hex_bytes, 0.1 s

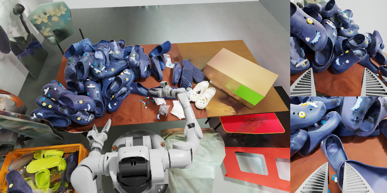R 55 1182 842, -66 57 49, 71 25 66, 37. L -329 1093 477, -5 36 93, 92 -34 19, 119. Camera 1298, 0 84 55, 100 1 0

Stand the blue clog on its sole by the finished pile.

800800800800800800AE8800800800800800800032
